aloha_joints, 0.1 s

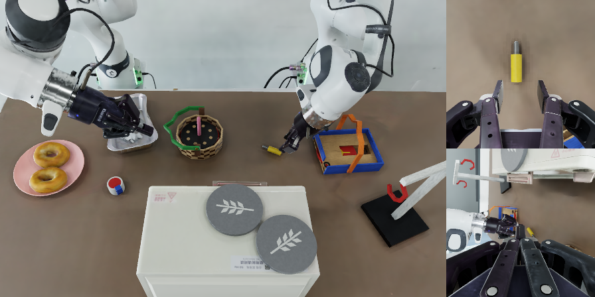R joints 22 -1 -20 -117 63 110 -27, 562 -181 283, 6 85 -52, 9 -52 -85, 0. L joints -55 -1 30 -138 -26 133 113, 417 191 46, -17 -29 -94, -90 43 3, 46. Camera 1059 -40 887, -59 4 -80, 2 100 3
[-0.959, -0.021, 0.527, -2.414, -0.460, 2.316, 1.976, 0.52, 0.383, -0.014, -0.354, -2.035, 1.102, 1.917, -0.477, 0.00]

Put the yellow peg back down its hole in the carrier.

[-0.960, -0.014, 0.527, -2.418, -0.494, 2.344, 2.002, 0.52, 0.372, 0.005, -0.345, -2.019, 1.104, 1.911, -0.479, 0.00]
